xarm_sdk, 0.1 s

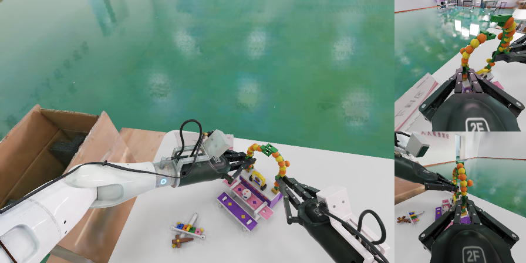R 545 -19 163, 74 63 -24, 65 -76 -2, 10. L 600 68 145, 59 -69 -42, -76 -65 0, 11. Camera 226 41 719, 59 27 -76, 29 -95 -12
right.set_servo_cartesian([545.2, -18.8, 163.1, -176.2, -76.2, 36.8])
right.set_gripper_position(89)
left.set_servo_cartesian([599.5, 67.7, 145.0, -179.7, -65.2, -49.5])
left.set_gripper_position(91)

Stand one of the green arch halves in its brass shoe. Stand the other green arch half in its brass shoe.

right.set_servo_cartesian([545.9, -18.5, 158.6, -177.0, -76.3, 37.6])
right.set_gripper_position(0)
left.set_servo_cartesian([599.5, 67.7, 145.1, -179.9, -65.2, -49.4])
left.set_gripper_position(0)
